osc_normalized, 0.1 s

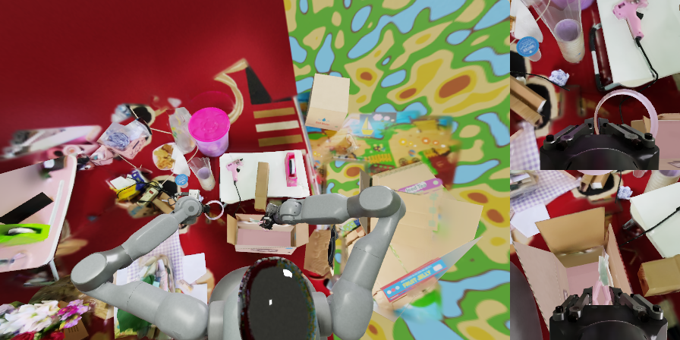R 395 -1 308, 11 41 -91, 95 -30 -1, 25. L 463 277 356, 31 -3 -95, -9 -100 0, 6. Camera 43 35 1579, 46 -1 -89, -3 -100 0

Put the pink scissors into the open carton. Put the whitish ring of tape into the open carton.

[-0.029, 0.008, -0.170, 0.008, -0.014, 0.065, 1.00, -0.030, -0.095, 0.015, -0.005, 0.014, 0.002, 1.00]
